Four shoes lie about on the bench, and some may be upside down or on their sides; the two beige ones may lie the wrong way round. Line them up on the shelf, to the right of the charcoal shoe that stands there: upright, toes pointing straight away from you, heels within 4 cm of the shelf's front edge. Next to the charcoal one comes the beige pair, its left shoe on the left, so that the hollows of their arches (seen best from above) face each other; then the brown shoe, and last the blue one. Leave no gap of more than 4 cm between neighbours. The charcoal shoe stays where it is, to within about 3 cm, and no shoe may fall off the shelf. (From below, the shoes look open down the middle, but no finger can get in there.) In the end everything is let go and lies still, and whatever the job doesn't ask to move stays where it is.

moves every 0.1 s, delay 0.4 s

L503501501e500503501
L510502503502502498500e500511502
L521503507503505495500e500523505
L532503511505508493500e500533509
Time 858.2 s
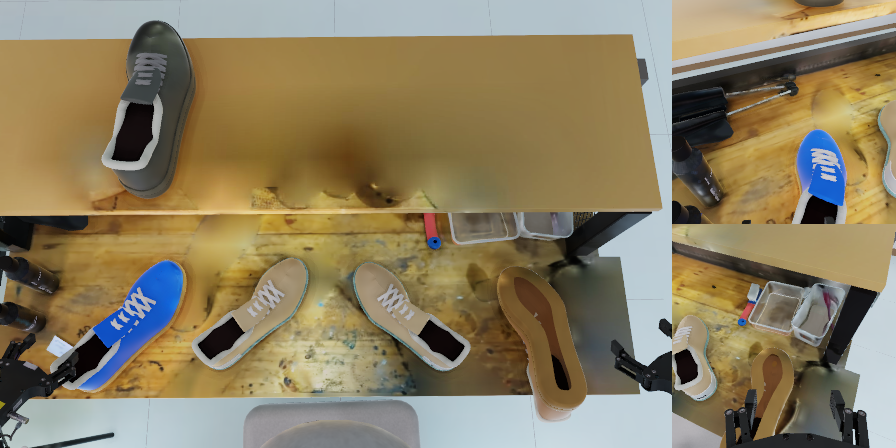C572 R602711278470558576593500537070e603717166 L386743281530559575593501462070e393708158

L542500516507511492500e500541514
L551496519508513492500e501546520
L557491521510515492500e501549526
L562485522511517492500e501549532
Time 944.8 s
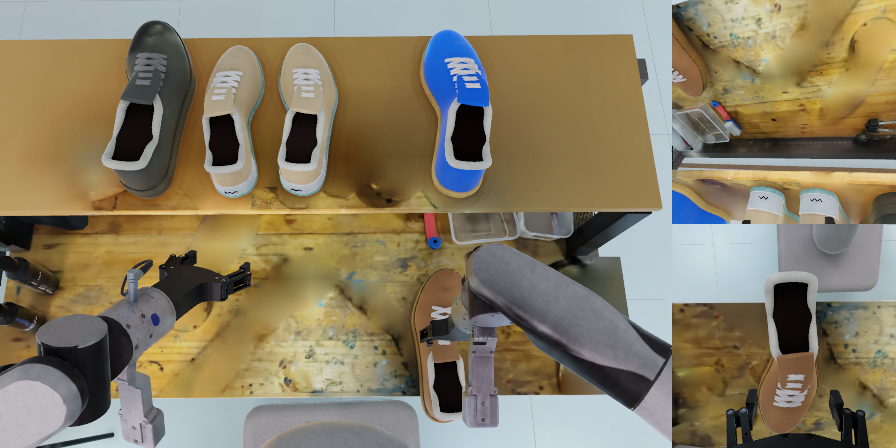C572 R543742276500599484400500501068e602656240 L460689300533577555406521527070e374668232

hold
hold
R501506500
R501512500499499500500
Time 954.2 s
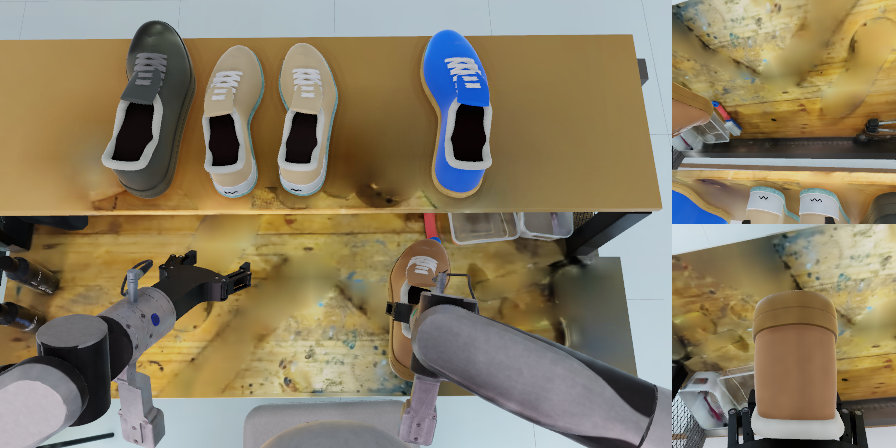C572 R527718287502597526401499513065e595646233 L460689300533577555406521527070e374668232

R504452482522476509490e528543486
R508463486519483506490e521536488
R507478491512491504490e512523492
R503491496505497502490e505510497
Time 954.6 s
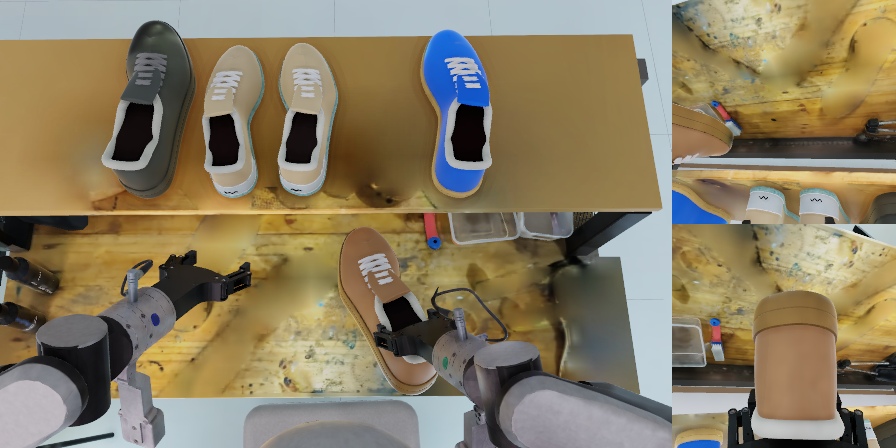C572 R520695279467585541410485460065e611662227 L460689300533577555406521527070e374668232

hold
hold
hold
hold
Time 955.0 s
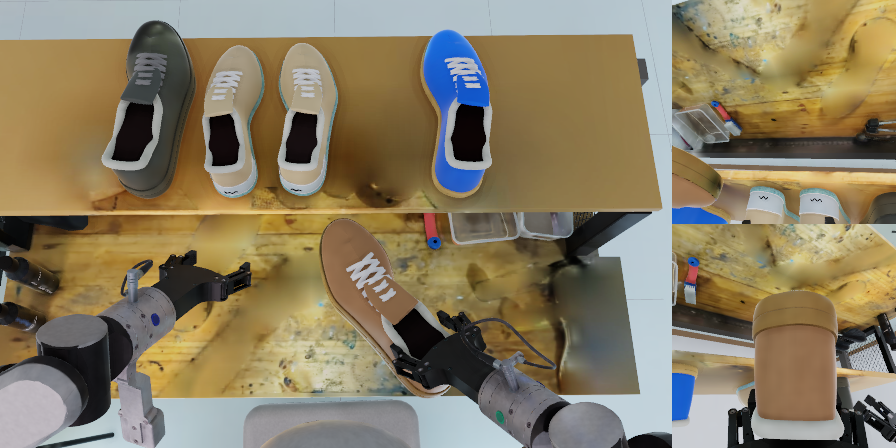C572 R523685275456575550418489444065e617672224 L460689300533577555406521527070e374668232

hold
hold
hold
R500499505499501500490e498496502
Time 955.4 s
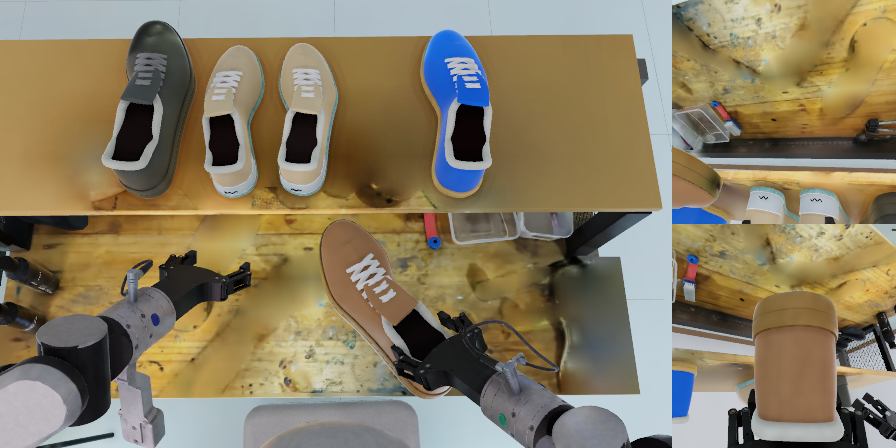C572 R522685275456574550418490443065e618673224 L460689300533577555406521527070e374668232

R498494518498504500490e493488508
R496489536497508500490e486477516
R494488553496512499490e478469523
R492491567496515498490e470465531
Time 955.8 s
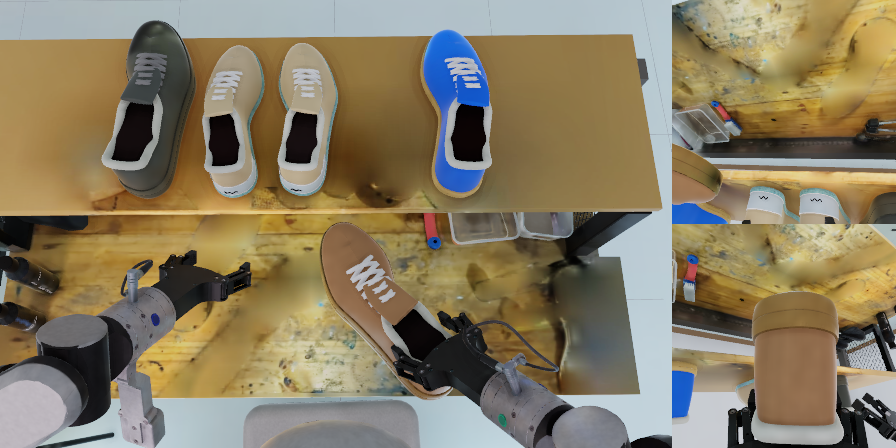C572 R523685275456575550418489444065e616671225 L460689300533577555406521527070e374668232

R490496578497518497490e462465537
R489503584498519496490e456469541
R488509584499518494490e451475543
R488514579501516493490e449482541
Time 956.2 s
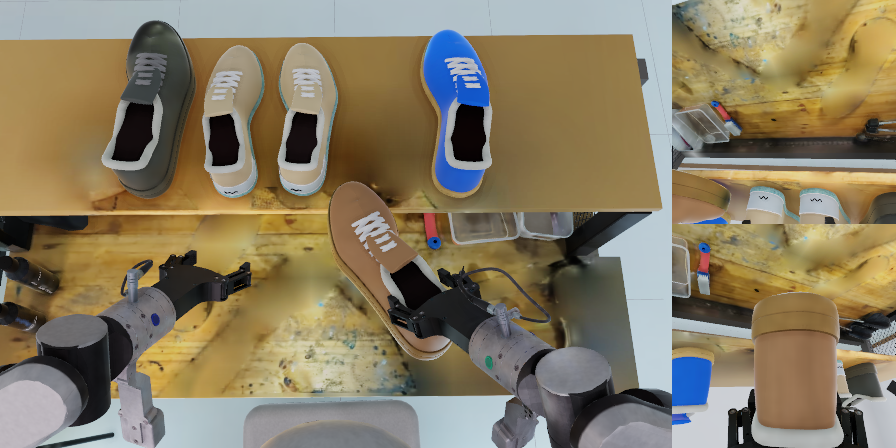C572 R522680292463576554411488456065e611664231 L460689300533577555406521527070e374668232

R487517570503514493490e451489537
R488517558503512493490e456495531
R490514543503509494490e464498524
R493509525502505496490e478500514
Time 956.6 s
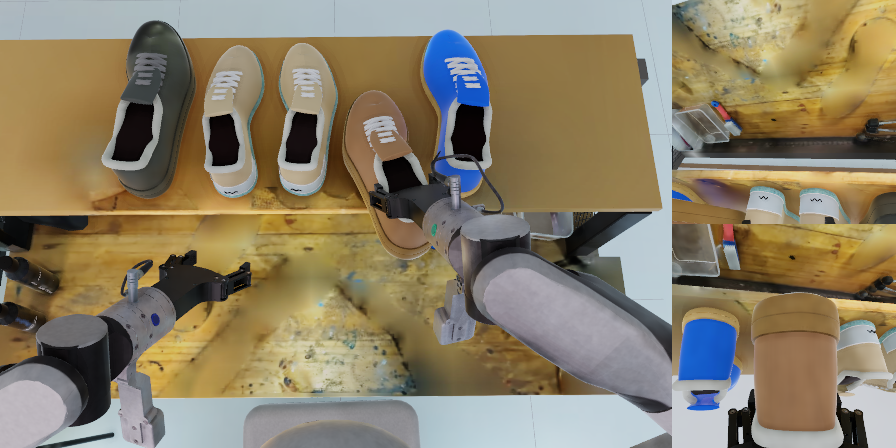C572 R519681330486578561401495483065e592652248 L460689300533577555406521527070e374668232

R497504510e492500505
R499502503
R500501501
hold
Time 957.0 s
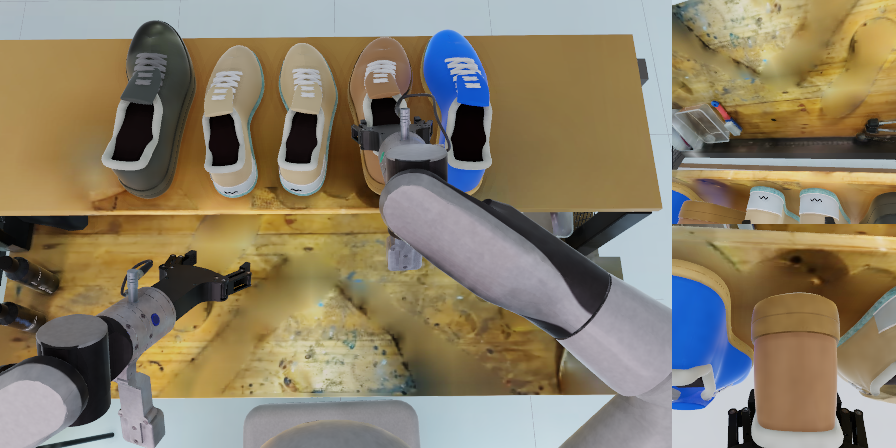C572 R516686348500576566400503496065e579650258 L460689300533577555406521527070e374668232

hold
R501502505500500501490
R502504509
R503508503
R502512496e502489487
R502515493e501486484
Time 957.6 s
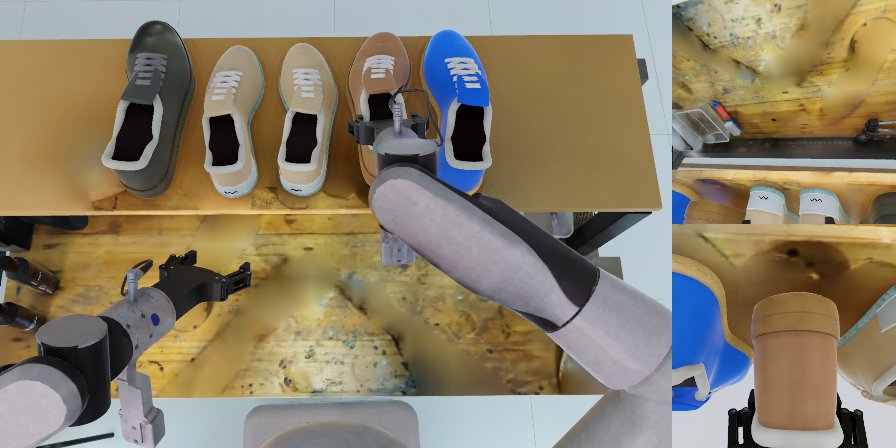C572 R515686349500575566400503497065e577650259 L460689300533577555406521527070e374668232

R503511493
R503507495500499499514
R502503498500499500505
R502501499500500500505
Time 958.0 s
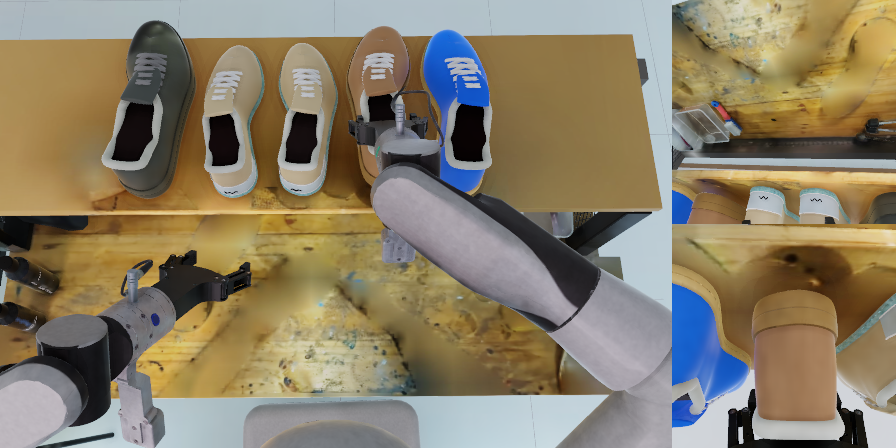C572 R515690349499575566400501496065e578649258 L460689300533577555406521527070e374668232

hold
hold
hold
hold
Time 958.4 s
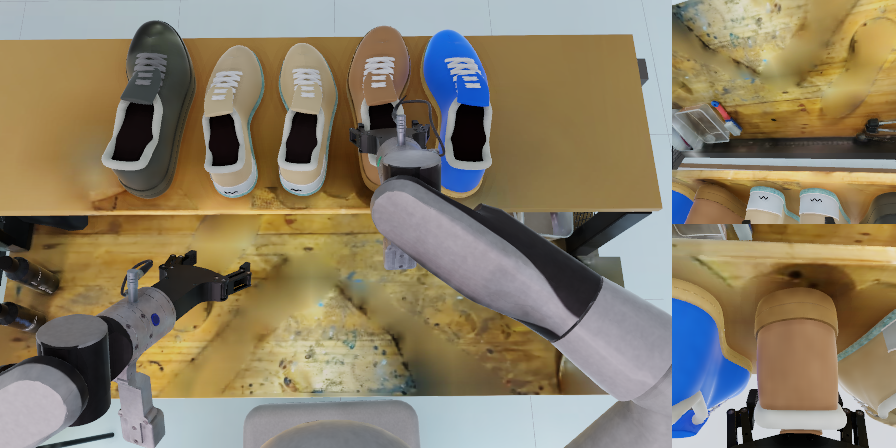C572 R516692348499575566400502496068e578648256 L460689300533577555406521527070e374668232

R500495500
R500488500
R500484500e491488490
R499483500e490487489
R500483501
R499484501
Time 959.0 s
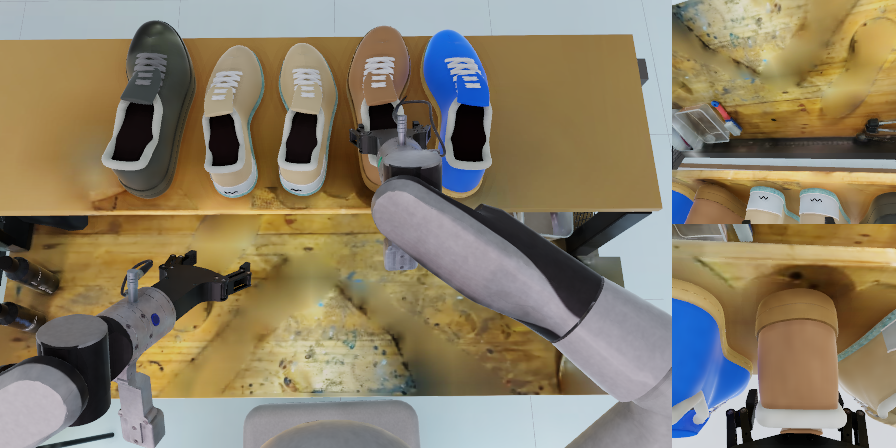C572 R516691348499575566400502496068e578647255 L460689300533577555406521527070e374668232

R500485500
R499484500
R499484500
R498485500e491492493
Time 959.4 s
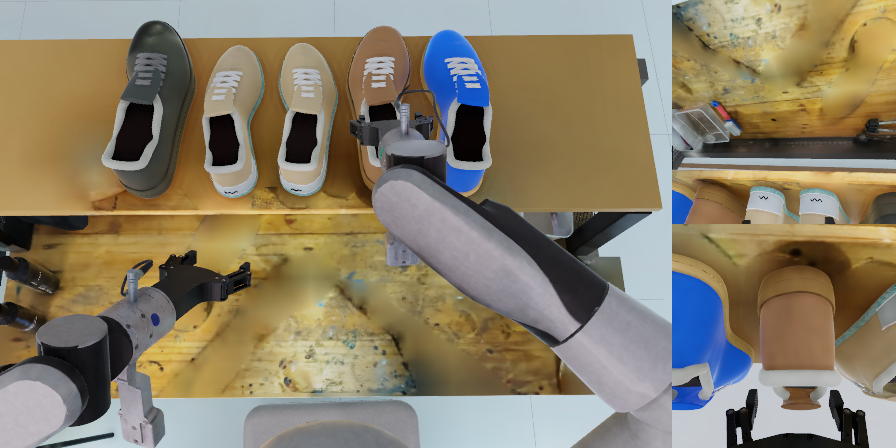C572 R516685348499575566400502496068e576644253 L460689300533577555406521527070e374668232

R499491500e493493494
R500496500
hold
hold
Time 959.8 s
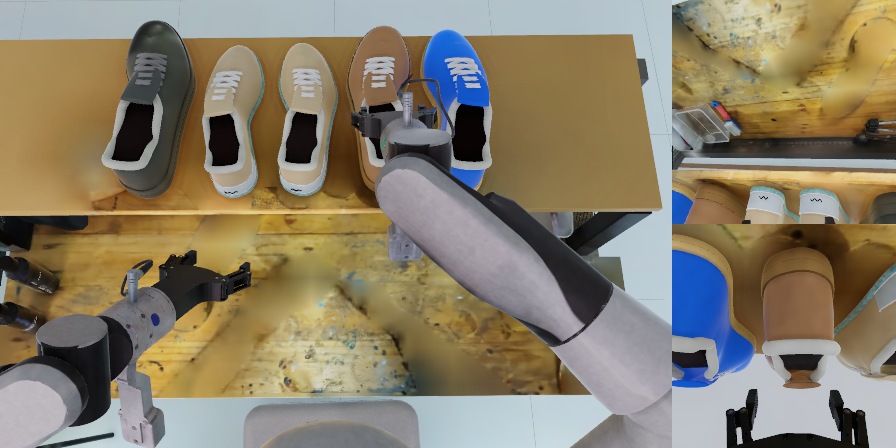C572 R516679348498576565400501496068e574643252 L460689300533577555406521527070e374668232

hold
R498492494501499502500e507500497
R497472478504496509500e526503488
R499445457509494517500e549509476
R505424439514492522500e562517467
R512419429517492522500e563525464
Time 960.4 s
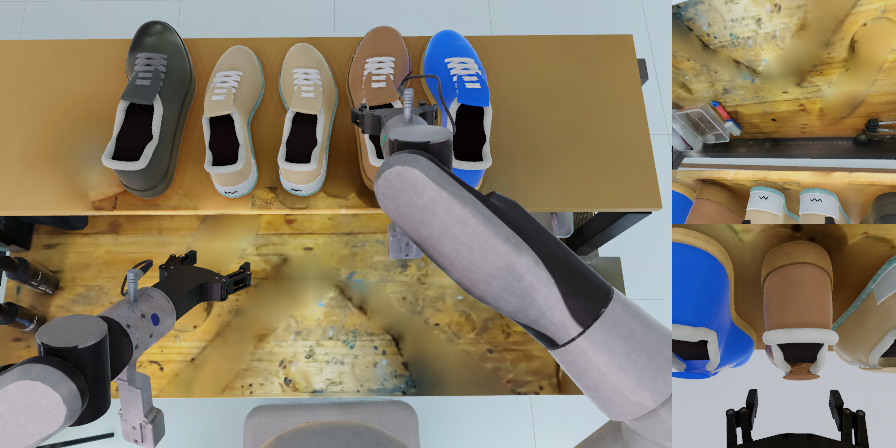C572 R516677347499575566400502496068e574642249 L460689300533577555406521527070e374668232

R518430433517493518500e552528468
R515455453513496511500e533521479
R508481479506499505500e514510491
R502496495
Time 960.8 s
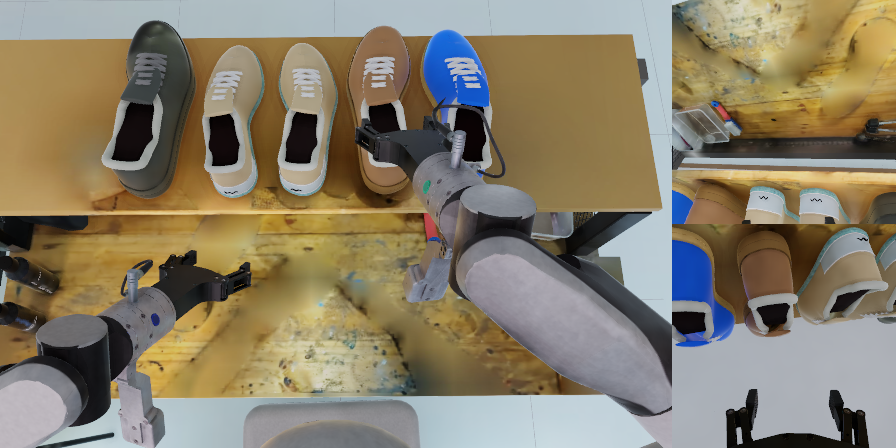C572 R516655329477562575403480486068e590646241 L460689300533577555406521527070e374668232

hold
hold
hold
hold
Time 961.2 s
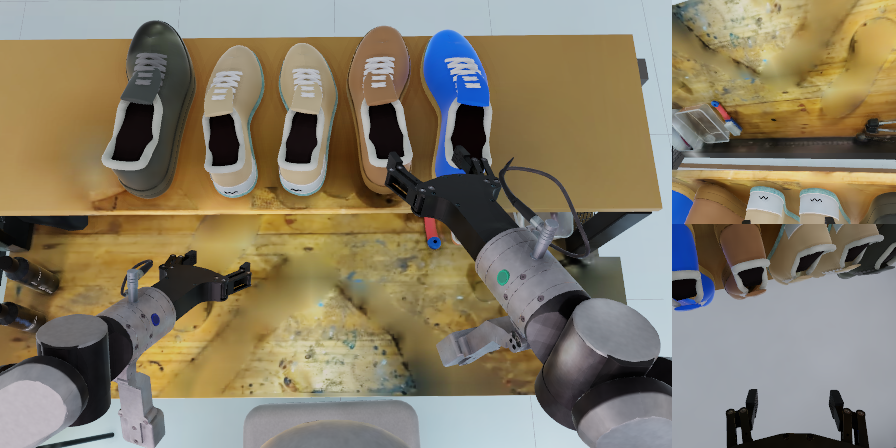C572 R520640313465547581407470478068e602653233 L460689300533577555406521527070e374668232

hold
hold
hold
hold
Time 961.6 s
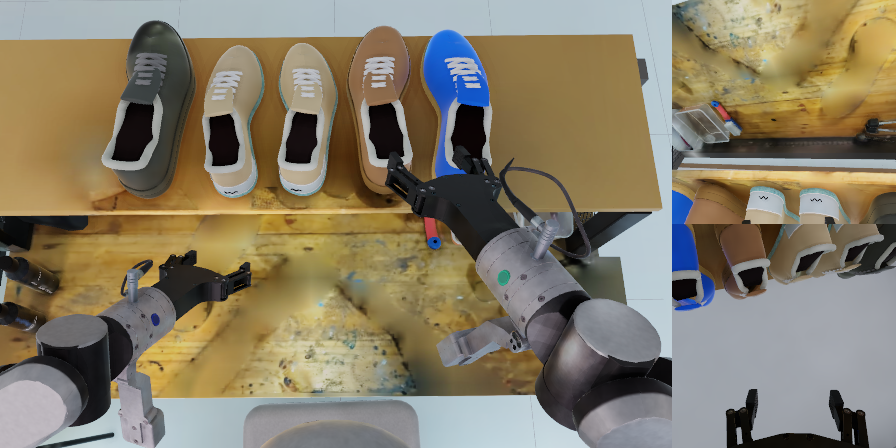C572 R520640313465547581407470478068e602653233 L460689300533577555406521527070e374668232

hold
hold
hold
hold
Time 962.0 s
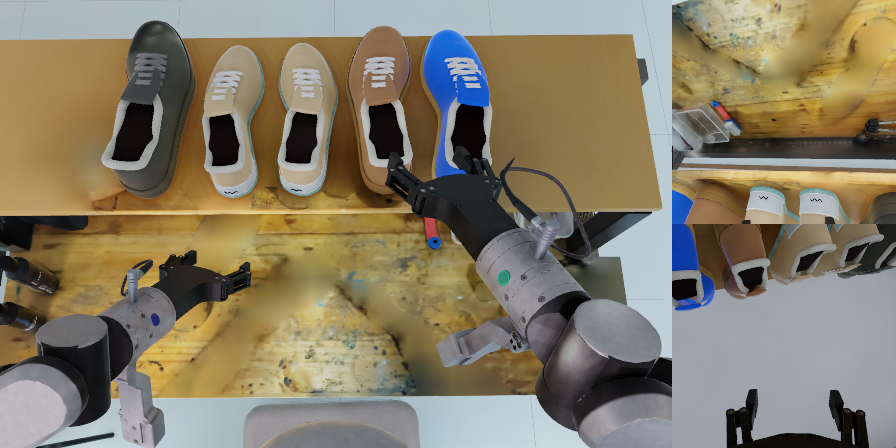C572 R520640313465547581407470478068e603653233 L460689300533577555406521527070e374668232

hold
hold
hold
hold
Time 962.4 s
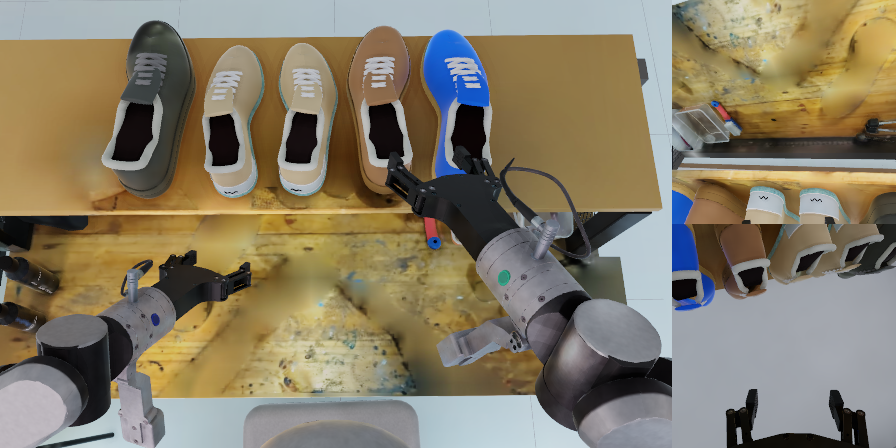C572 R520640313465547581407470478068e603653233 L460689300533577555406521527070e374668232

done
